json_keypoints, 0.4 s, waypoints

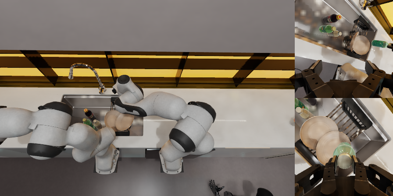R 324 102 226, 7 8 -99, 74 -67 0, 30. L 119 637 346, 27 -56 -78, 35 -70 62, 85. Camera -176 -41 1195, 49 -2 -87, 0 -100 2
{"right": {"points": [315.2, 92.7, 345.1, 305.2, 118.6, 225.7, 342.1, 85.3, 225.7]}, "left": {"points": [86.6, 704.3, 439.9, 137.0, 600.3, 378.2, 100.7, 674.3, 313.2]}}

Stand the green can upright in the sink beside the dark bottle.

{"right": {"points": [336.7, 245.8, 346.1, 335.0, 261.8, 226.7, 351.4, 250.4, 226.6]}, "left": {"points": [86.7, 704.0, 439.9, 136.9, 600.1, 378.0, 100.7, 674.2, 313.1]}}
